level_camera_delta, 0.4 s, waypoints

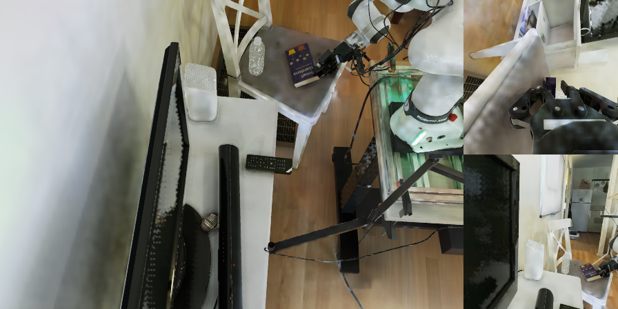R 361 1382 1101, -80 39 -46, -40 -91 -8, 43. Camera 1296, 0 89 46, 100 -1 0

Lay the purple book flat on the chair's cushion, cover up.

R500499499506498496512
